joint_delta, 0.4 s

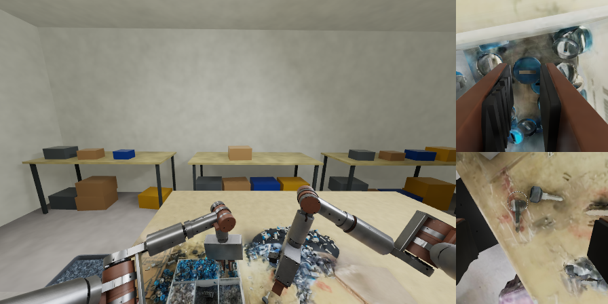R joints -21 60 38 -96 78 103 8, 538 -175 117, 1 24 -97, 88 -45 -11, 72. L joints -150 -105 146 -54 -39 91 -60, 658 -2 34, 10 -12 -99, -11 -99 11, 16. Torso joints 515. Base. Camera 126 -2 634, 98 0 -21, 0 -100 1

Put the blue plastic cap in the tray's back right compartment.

L502500501501501499500515 B500500500
